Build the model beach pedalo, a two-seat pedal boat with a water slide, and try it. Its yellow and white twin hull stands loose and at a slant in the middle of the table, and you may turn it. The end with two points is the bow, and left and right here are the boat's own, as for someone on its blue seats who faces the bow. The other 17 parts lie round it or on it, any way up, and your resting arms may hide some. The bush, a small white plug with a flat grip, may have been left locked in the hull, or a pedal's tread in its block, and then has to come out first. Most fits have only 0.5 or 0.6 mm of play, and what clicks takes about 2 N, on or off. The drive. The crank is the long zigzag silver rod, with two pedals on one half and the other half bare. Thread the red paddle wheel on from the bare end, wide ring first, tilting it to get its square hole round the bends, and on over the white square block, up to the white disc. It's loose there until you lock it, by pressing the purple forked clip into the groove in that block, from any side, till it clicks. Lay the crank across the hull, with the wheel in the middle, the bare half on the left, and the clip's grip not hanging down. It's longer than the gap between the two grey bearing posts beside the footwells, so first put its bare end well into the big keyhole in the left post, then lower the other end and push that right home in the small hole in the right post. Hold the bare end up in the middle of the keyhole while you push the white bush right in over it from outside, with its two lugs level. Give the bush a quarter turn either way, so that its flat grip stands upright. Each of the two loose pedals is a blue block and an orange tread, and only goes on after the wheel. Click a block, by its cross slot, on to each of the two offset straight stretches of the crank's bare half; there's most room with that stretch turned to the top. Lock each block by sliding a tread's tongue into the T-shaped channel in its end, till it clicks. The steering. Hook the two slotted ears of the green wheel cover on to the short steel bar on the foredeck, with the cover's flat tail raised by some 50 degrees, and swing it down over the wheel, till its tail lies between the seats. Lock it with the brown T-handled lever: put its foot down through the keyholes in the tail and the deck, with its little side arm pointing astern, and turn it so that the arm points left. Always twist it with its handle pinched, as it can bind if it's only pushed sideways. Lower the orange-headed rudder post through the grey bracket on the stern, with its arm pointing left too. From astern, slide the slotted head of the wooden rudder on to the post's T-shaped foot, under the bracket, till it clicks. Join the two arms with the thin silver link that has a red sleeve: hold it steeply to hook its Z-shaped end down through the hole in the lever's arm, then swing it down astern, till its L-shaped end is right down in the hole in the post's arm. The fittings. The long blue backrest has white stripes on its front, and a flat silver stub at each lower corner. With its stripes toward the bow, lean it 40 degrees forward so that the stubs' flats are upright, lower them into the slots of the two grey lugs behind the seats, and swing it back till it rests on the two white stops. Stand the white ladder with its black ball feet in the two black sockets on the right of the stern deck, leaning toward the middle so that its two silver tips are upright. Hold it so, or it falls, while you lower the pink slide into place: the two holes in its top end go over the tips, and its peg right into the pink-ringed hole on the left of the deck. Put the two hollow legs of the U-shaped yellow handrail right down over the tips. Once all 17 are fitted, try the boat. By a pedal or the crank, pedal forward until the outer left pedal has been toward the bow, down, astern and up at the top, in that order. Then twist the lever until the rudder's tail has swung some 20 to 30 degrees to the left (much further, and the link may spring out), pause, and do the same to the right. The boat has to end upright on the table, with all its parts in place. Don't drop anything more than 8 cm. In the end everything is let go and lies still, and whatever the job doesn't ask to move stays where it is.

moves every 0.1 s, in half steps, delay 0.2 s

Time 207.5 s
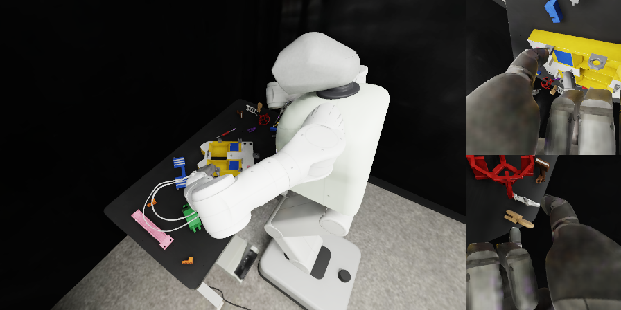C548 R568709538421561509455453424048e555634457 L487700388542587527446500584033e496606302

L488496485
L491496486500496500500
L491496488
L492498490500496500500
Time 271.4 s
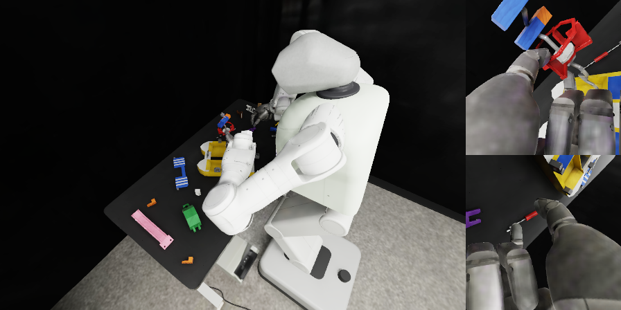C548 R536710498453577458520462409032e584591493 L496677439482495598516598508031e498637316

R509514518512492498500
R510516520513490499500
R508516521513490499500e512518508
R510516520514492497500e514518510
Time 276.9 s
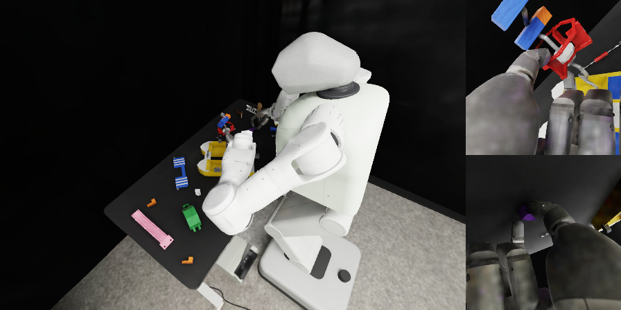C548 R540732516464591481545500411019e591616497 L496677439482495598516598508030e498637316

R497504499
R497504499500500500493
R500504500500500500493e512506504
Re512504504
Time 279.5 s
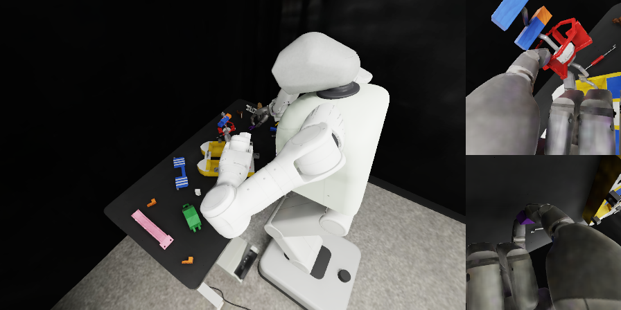C548 R539724512467589470545487411010e596608500 L496674435493492599514599509030e498631311

R497486480484502497494 L498484484504516505490
R494482479481502496494 L495484481505516507490
R494482479481502496494 L495484481504516505490
R496488489489500498494 L496490489503510503490
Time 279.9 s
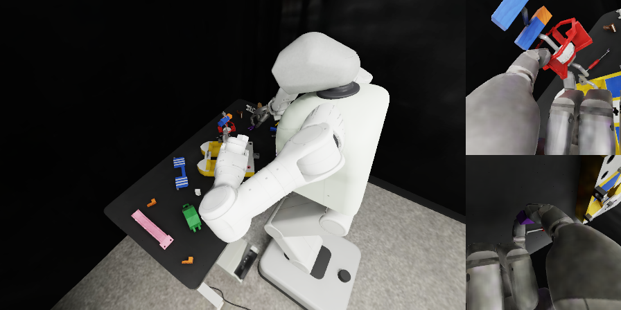C548 R538721508468587461543477413010e598605500 L495671432503489599512599510030e498627307

R498490488491500499494 L496490489503510503490
R497486480486502497494 L498486484503514503490
R493482477481502496494 L492482479504514505490
R494482479481502496494 L495484481504516505490
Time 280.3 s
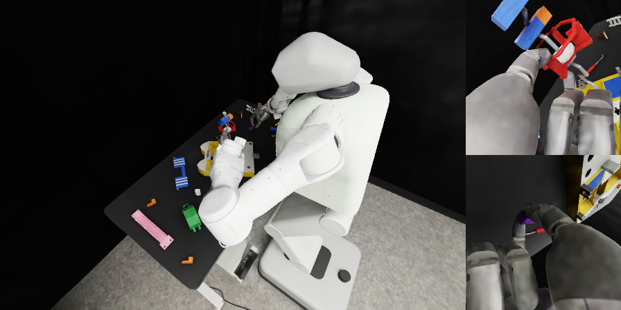C548 R538719504470583453542467415010e599603500 L495668429513487598511599512030e499623304

R497488486489502498494 L498490488501510504490
R495488487489502500494 L495490487501510504490
R495486481484502497494 L495486482504514505490
R494484479483502496494 L495484481504516505490
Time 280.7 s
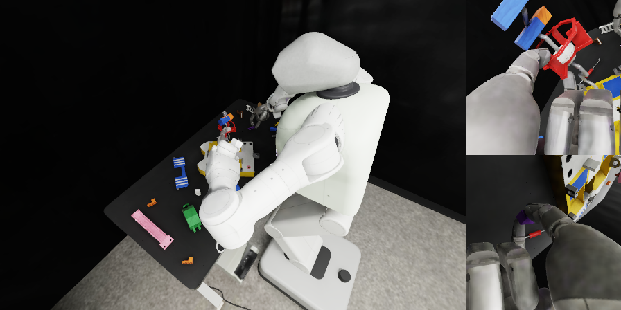C548 R537716500471578445540457419010e600601500 L494665426523485596509599513030e499620301

R494482479483502496494 L497484480504516505490
R497488486489502498494 L496490489503510503490
R498490488489502498494 L496490489503510503490
R497486480484502497494 L498484484504516505490
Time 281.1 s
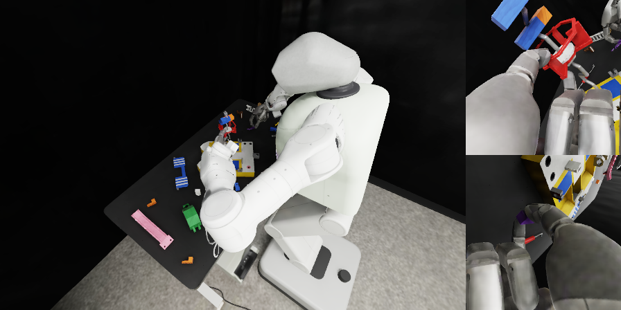C548 R536713496472572437538447424010e601600500 L493663422533484593507599515030e500617298

R494482479484502497494 L495484481504516505490
R494482479483502496494 L495484481504516505490
R497490486489500498494 L496490489503510503490
R497490486489500498494 L496488489503510503490
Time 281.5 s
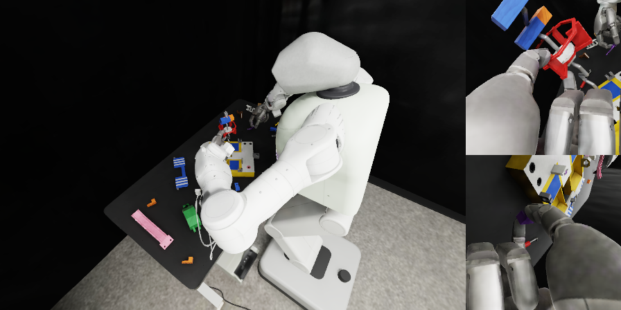C548 R535710492473565429535438430010e602599501 L493659419544482588506598517030e501616297

R495486481484502497494 L498486484504514505490
R494482479481502496494 L495484481504516505490
R496484478481502496494e490492497 L495484481504516505490e496482501
R498490488490502497494e490492497 L498488488501510504490e494482502
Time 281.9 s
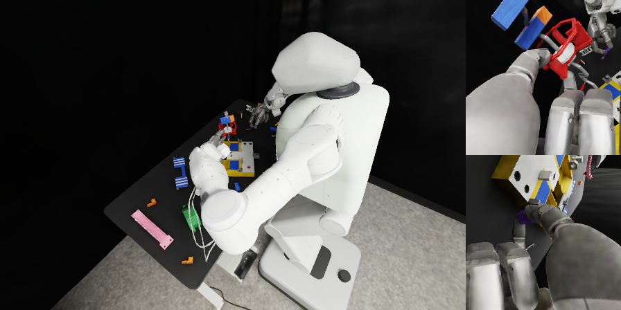C548 R535707488474557422533429438010e602598501 L492657416553481583505598519030e501614297

R497490486490500497494 L496484489501510504490
R497486480484502497494 L496484484504514505490
R494482479482502498494 L495484482504516505490
R496484478483502496494 L497484482504518505490
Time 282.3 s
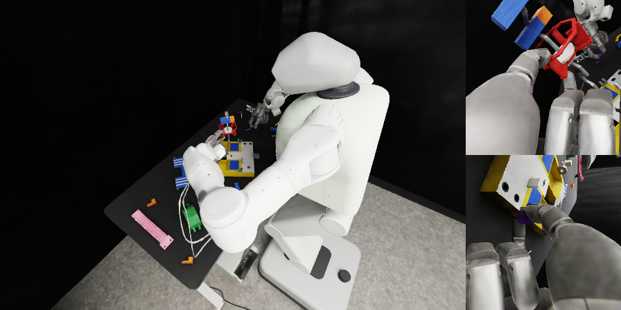C548 R534705485475551418531424443010e601598500 L491654413560482578504598520030e501612297

R497490486490502497494 L498490488503510503490
R497490486489500498494 L498490488503510503490
R495486481484502497494 L496486484504514505490e492478507
R496484478481502496494 L495482482504516505490e488466513
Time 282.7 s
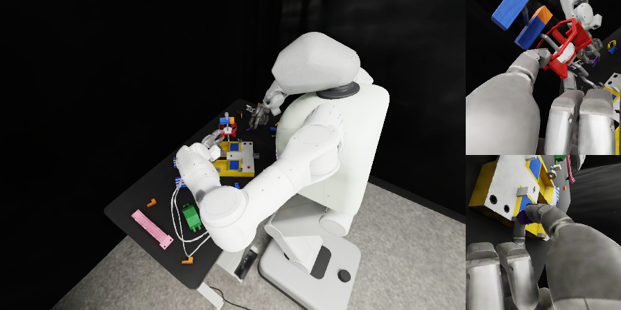C548 R534702481475541412529417453010e601598500 L491652409569481570503597523030e500610297

R496484478481502496494 L494478483507516506490
R497490486490502497494 L496484491504510505490
R497490486490500497494 L499496498
R495486481484502497494
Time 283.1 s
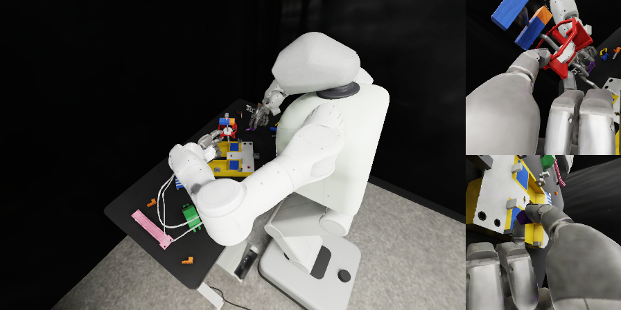C548 R533699476475532409526411462010e601598500 L490649406576482562502597525030e498606299

R495484476481502496494 Le495482508
R496484478481502496494 Le495478508
R497490486490500497494 L498494501
R497490486490500497494e489496498
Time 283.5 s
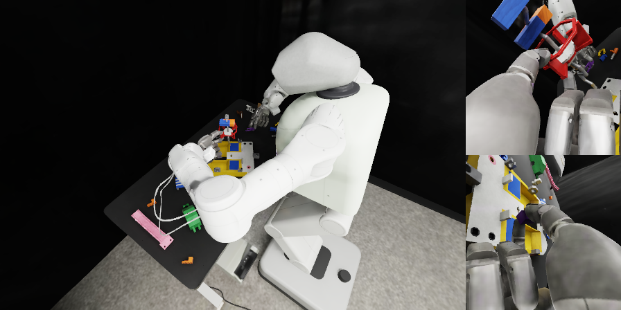C548 R532696472474521406524407473010e600598500 L490648406576482562502597525030e498604300

R497484480483502496494
R496484478481502496494
R496486478481502496494 Le493476511
R497490486490502497494 Le493474511
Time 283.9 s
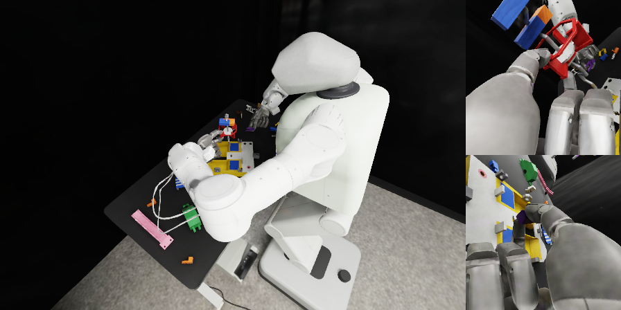C548 R531693468474511404521404483010e599599500 L490648406576482562502597525030e498603300

R497490486490500497494 L498494501
R495486481484502497494
R495484476481502496494
R498484477481502496494 Le494476513
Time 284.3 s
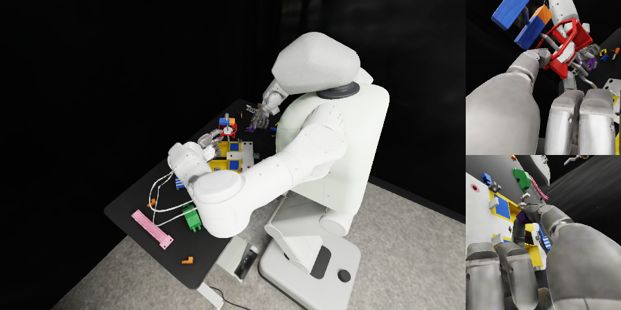C548 R531690465473502404519402492010e599599500 L490648406577482562502597525030e497600301

R497490486490500497494 Le493474515
R497492486490500497494 L499496503
R495486481484502497494
R497484475481502496494
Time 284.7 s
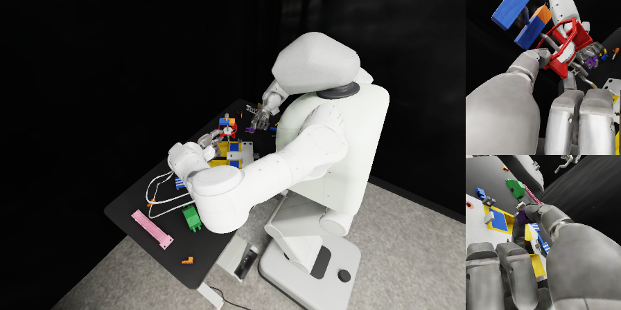C548 R530688461472493404516401502010e598600500 L490648406577482562502597525030e496598302

R495484476481502496494
R497490486489500498494 Le493474515
R499490485490500497494 Le494470517
R497486480485502495494 L498496501
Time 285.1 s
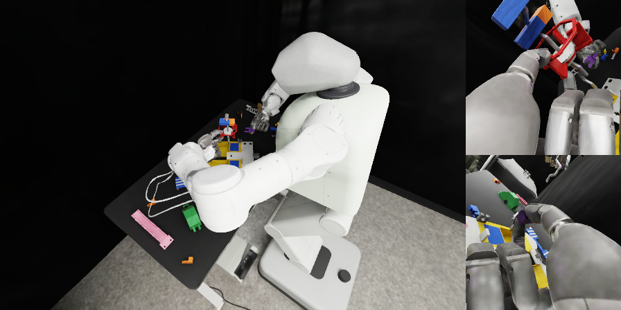C548 R529685457471483406514402514010e597602500 L490649406576482562503597525030e496597303

R495484476481502496494
R495484476481502496494
R497492486489502498494 Le496474517
R497490486489500498494 Le494472519
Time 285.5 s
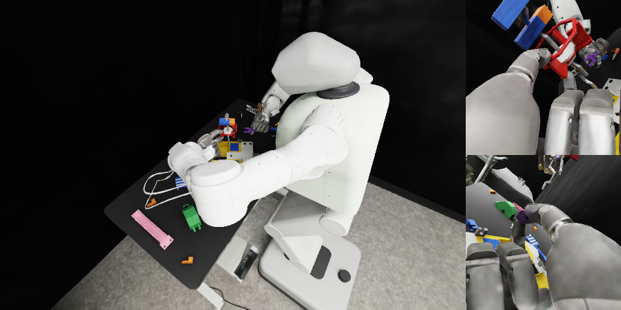C548 R529682452469472409511404526010e596603499 L490648406576482562502597525030e496594304

R497486480483502496494 L498496501
R497484475483502496494
R496484478483500496494
R497490486489500498494 Le496476519
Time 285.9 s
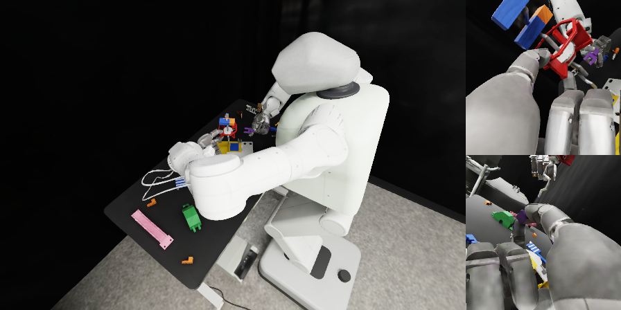C548 R528679448467464413509407535010e595604499 L490648406577482562502597525030e495591306

R499492485489502498494 Le494474519
R497486480484502497494
R495484476483502496494
R495484476483502496494
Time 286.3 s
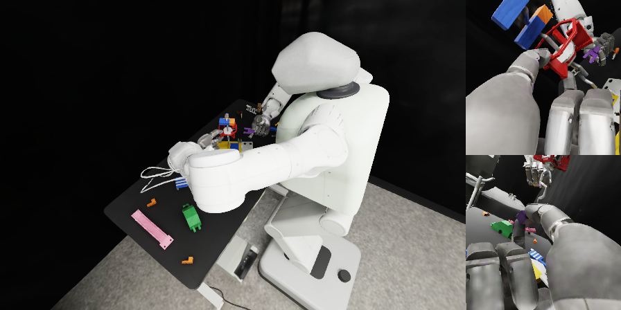C548 R527677445466457417508410543010e594605499 L490648406577482562502597525030e495589308

R497490486489500498494
R497490486489500498494e512516504 Le496480519
R497486480483502496494e514520503 Le496480519
R499486479481502494494
